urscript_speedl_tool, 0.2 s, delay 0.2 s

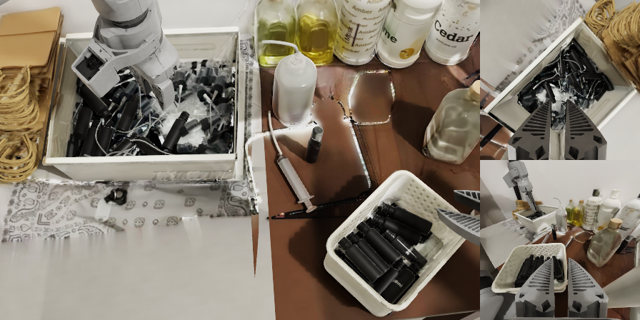R 317 761 294, -55 62 55, 74 6 67, 34. L -139 779 500, 2 99 11, -71 -7 70, 34. Camera 894, 0 90 44, 100 0 0

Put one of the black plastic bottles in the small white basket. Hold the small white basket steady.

speedl(in_tool([-0.037, 0.024, 0.024, 0.01, 0.17, -0.02]), a=5) # right
rq_move(198) # right
speedl(in_tool([0.017, -0.070, 0.124, 0.07, 0.01, -0.86]), a=5) # left
rq_move(182) # left
